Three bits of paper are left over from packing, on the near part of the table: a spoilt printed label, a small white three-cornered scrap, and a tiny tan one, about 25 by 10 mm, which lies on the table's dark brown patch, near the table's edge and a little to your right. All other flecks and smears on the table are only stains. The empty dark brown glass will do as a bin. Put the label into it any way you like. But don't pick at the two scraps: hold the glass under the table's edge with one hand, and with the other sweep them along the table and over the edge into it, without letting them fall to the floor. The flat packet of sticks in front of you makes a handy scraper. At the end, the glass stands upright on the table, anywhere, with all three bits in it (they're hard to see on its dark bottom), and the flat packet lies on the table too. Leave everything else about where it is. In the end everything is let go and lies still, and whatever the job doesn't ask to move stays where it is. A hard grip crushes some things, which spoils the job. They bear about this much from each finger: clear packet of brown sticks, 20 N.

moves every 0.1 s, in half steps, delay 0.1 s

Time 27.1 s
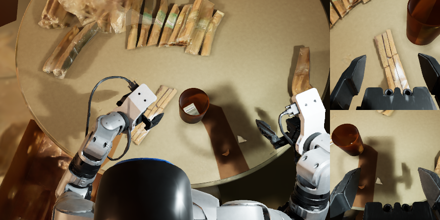C569 R561667315466562571591504540084e567663254 L489691331556557560568511427076e443678271

L499518475517508497500e454492459
L500516467515506492500e452486457
L498512462511502488500e452482455
L495512459507498484500e455478455
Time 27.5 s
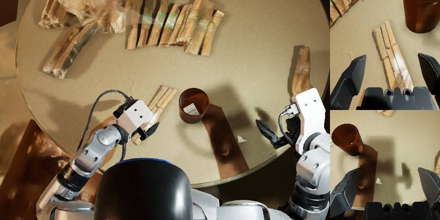C569 R561667315466562571591504540084e567663254 L486696326556553564566518427076e434676263

L492506459504494479500e458474457
L486504459499490477500e459470459
L479504461497484477500e464468463
L475504465495480479500e468468467
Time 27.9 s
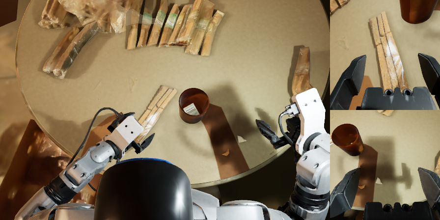C569 R561667315466562571591504540084e567663254 L482700319557548567571513431076e426671255

L472500471495480479500e474468472
L471500475492480482500e478470477
L471502481492480485500e482474481
L477502484494482489500e488480486
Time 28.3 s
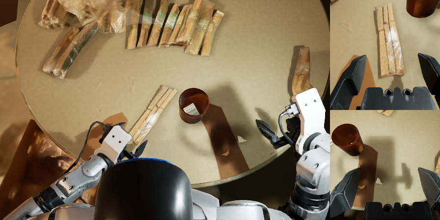C569 R561667315466562571591504540084e567663254 L477701314552545572580504440076e421666250

L486500489496488493500e493488490
L493500493496494496500e497494494
hold
hold
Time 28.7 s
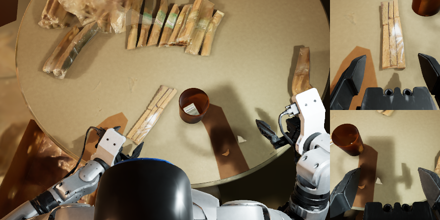C569 R561667315466562571591504540084e567663254 L474701312549545574583500445076e420664249

hold
hold
hold
hold
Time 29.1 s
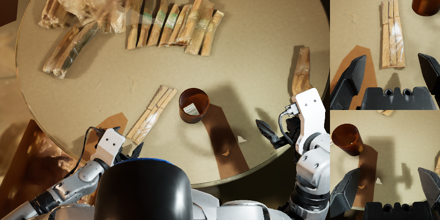C569 R561667315466562571591504540084e567663255 L474701312549546574583499445076e420664249

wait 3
R497502503e500500503
R488506513499494501500e500500508
R472512523499488501500e499498518
R457518537497480503500e499498530
R443522545496474502500e498496537
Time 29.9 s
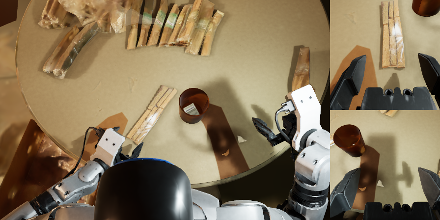C569 R558669318463562569590505544084e567662257 L474701312549545574584499445076e420664249

R429526552496472502500e498492545
R419528553494470500500e496490548
R412530552493470502500e494486550
R411532548494472500500e493484551
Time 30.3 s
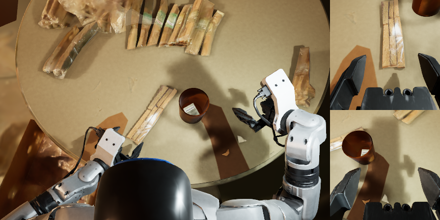C569 R546673327452563560581507558084e566661264 L474701312549545574584499445076e420664249

R412532541494476500500e491482550
R415530538493480499500e490480548
R425530533494484497500e490476548
R436530530493490496500e490476543
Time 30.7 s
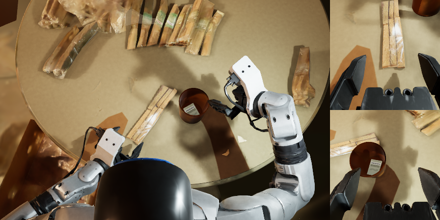C569 R531678335445566551573508568084e565658273 L474701312549545574584499445076e420664249

R448528526494494495500e490478537
R460520522496498496500e491478533
R474516519497502494500e492480526
R481510518e495484520
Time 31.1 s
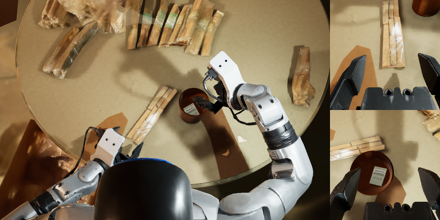C569 R523684339446570546571508570084e563654280 L474701312549545574584499445076e420664249

R488502513e495490514
R492494509e497494509
R495488509
R495486509
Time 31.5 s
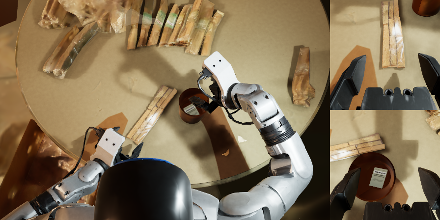C569 R521686339448572545572509569084e563653281 L474701312549545574584499445076e420664249

R496484510
R496484510
R497488509
R499492504
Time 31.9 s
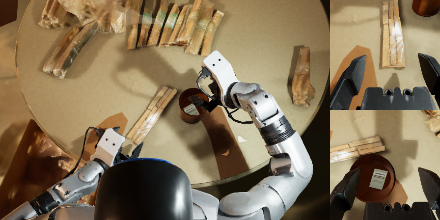C569 R521685340447572546571508570084e563653282 L474701312549545574584499445076e420664249

R499494504
R500496503
hold
hold
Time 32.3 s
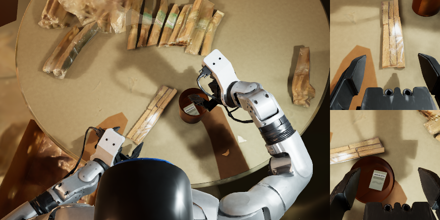C569 R521685340447571547571508570084e562653282 L474701312549545574584499445076e420664249

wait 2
R499506501499500499491 L509514508
R499512504499500499491 L519528518500502500500
R496518504499500499482 L519540518501504501492
R494522503499500499482 L516542509500504503492
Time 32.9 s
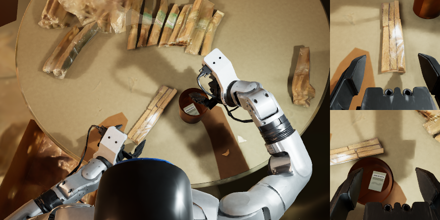C569 R521685341447571547572508569073e562653282 L476703314549544575584498446074e422667250

R494526500500498500482 L509536503500504503492
R497530500499500499482 L506530503500502503495
R499536499499498499482 L503526500501502501494
R498536496499498499488 L504522501
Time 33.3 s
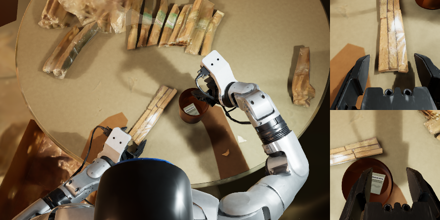C569 R520688342447570547572508569046e561654282 L477709315549545574583499445064e425670251

R500534494499498499495 L503518500
R497524494 L504514498
R497522494 L504506498
R497522494 L506506497
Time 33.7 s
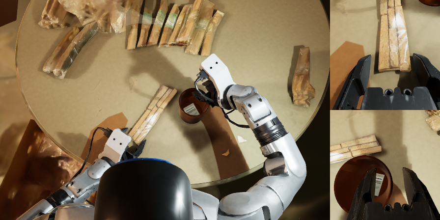C569 R520692342447570548572507569038e560656282 L477711316550544575584499445061e426671251

R497522494 L506506497
R497522494 L504506496
R498524493 L504506496
R497522492 L503506497
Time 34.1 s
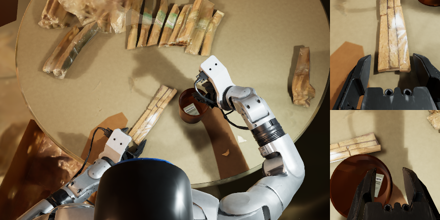C569 R520695343447570548572507569038e560657281 L477711316550544575583499445061e426672251

R497516492499500499491 L503506497
R496512493497498500491 L501506496
R496508493497498500482 L501506496
R497506494499498499482 L500504497
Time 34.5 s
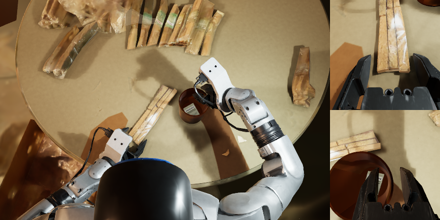C569 R521696342448571548572507569027e560657281 L478711316550544575583500444061e426672251

R497506494499498499484 L500504497
R496506496499498499488 L500504497
R498506496499498499491 L500504497
R498506496499500499492
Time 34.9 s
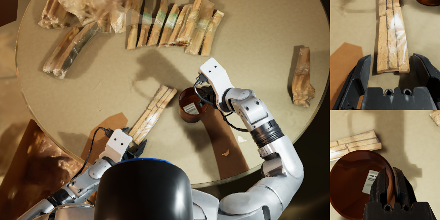C569 R520696342447571547572507569010e560658281 L478711316550544575583500444061e426672251

R498506496499500499495
R498504496497500500495
R498504496
R498504496
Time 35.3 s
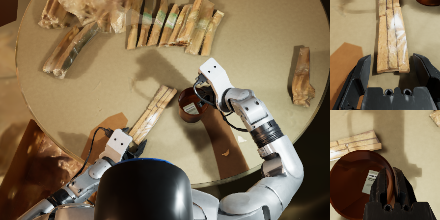C569 R520696342447571547572507569010e560658281 L478711316550543575583500444061e426672251

R500504497
R500504497
R500504497
R500504497
R501504499
hold
hold
R500504497
R500504497
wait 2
L500506497
R500504497 L500510497
R500504497 L499510499
R500504497 L497508497
L497508497
R500504497 L497508497
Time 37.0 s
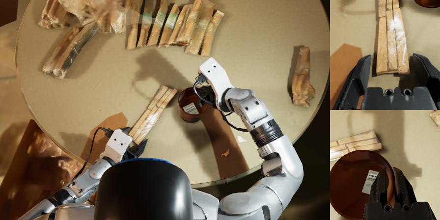C569 R520696342447571547572507569010e560658281 L478711316551542575583499444061e427672251

L496508499
L497506497
L497506497
R500504497 L497508497
R500504497 L496508499
R500504497 L497508497
R500504497 L497506497
R500504497 L497506497
L497508497
L497504497
R500504497 L497500497
R500504497 L497502497497500503495
R500504497 L496502499499500501495
L494502500499498501490
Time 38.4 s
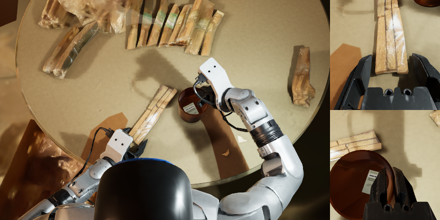C569 R520696342447571547572507569010e560658281 L478711316551543575583500444058e427672251

R500504497 L494502500499498501490
R500504497 L494502500499498501490
R500504497 L494502500499498501490
R500504497 L496502502499500501490
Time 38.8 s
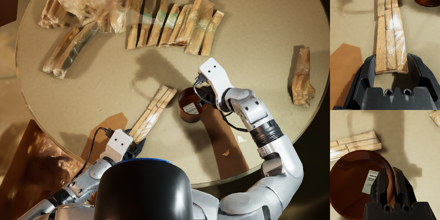C569 R520696342447571547572507569010e560658281 L478711316551543575583500444043e426672251

L497502500499500501490
L499502499499500501490
L497504497499500501495
R500504497 L499502499500500500495
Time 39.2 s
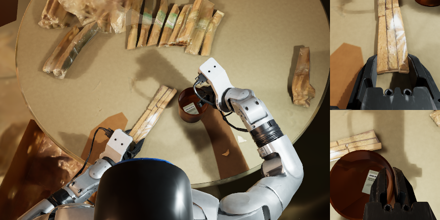C569 R520696342447571547572507569010e560658281 L478711316551543575583500444041e426672251

R500504497 L497502500500500500495
R500504497 L499502501500500500505
hold
hold
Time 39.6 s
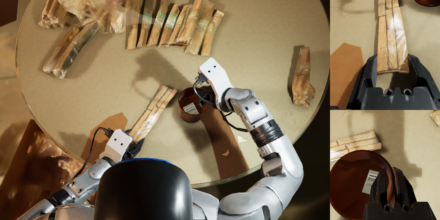C569 R520696342447571547572507569010e560657281 L478711316551543575583499444041e426672251

R500504497
R500504497
R500504497
hold
R504488496 L499490499
R507472493 L500478500
R511456491 L500470500
R510442498 L503460506
R503448508510500504491 L503464508506498497500
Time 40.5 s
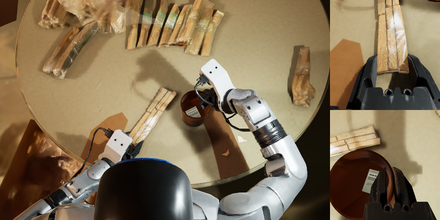C569 R522695339449574544572509569009e561656281 L477711313550548572582499443041e425670251

R497460511510500504491 L506466514508498494500
R496470516510498504491 L506470517510498493500
R499474516510500504491 L505470518513498493500
R499474516510500504491 L505470518513498493500
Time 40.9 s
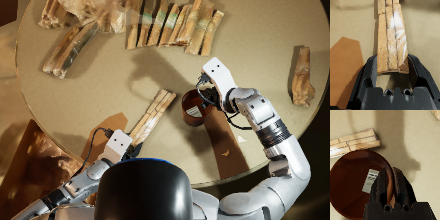C569 R522692338449574544572509569009e562655280 L477711312550550571582499443041e424669251

R499474516510500504491 L505470518513498493500
R496478513509500503491 L506474517511500494500
R496484510506498503491 L506480511507500496500
R499490504 L504488507
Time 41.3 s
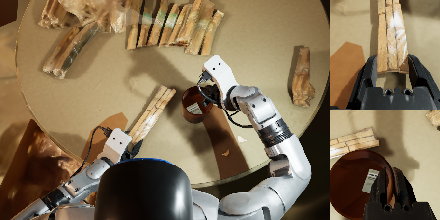C569 R522690340448572546572508569009e562654281 L477709314550547573583499444041e424669251

L503494503
hold
hold
hold
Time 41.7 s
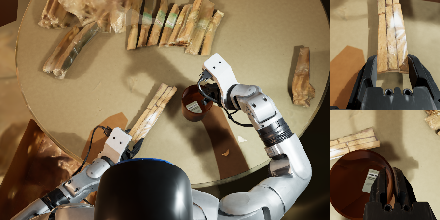C569 R522689341448571547572507569009e563654280 L478707314551545573583498444041e424669251

hold
R525502482500506500491 L506498500499512501500
R550502465500514500491 L510496498500524503500
R548498463501512499491 L510500495497526503500
R544490465501512501491 L508504491496524502500
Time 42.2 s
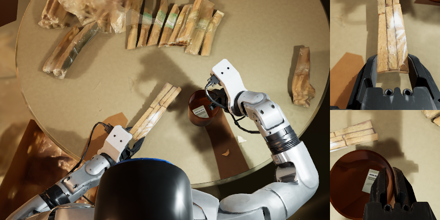C569 R528690336451572549575507565009e566654275 L479706315556545570578500437041e423668253

R550492462501514501491 L511504491496524502500
R561494456501516501491 L510502493496526502500
R540490472504510501491 L505502494496518502500
R540488475506510503491 L504504493496518502500
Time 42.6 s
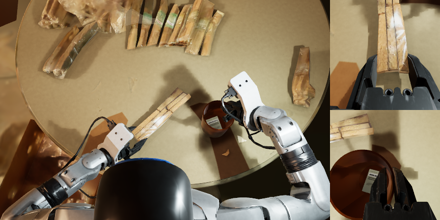C569 R538690329455573552581508558009e571652265 L481706315566545560568500426041e422667256

R549492466504514501491 L507502493496522502500
R565496454503518500491 L507502496496524502500
R543488472504512501491 L504502496496518502500
R545486476507510501491 L504504496496518502500
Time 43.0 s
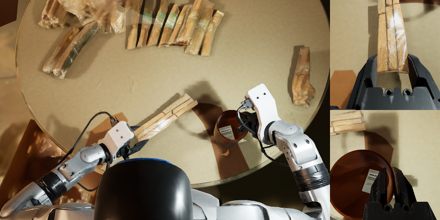C569 R547690322460573556586508551009e574650255 L483705314573546551557500418041e422666259

R551490466504512501491 L505502494496522502500
R568498454501516499491 L506500497497524503500
R547490473504512498491 L504500496499518501500
R549490475504512498491 L504502496497518503500
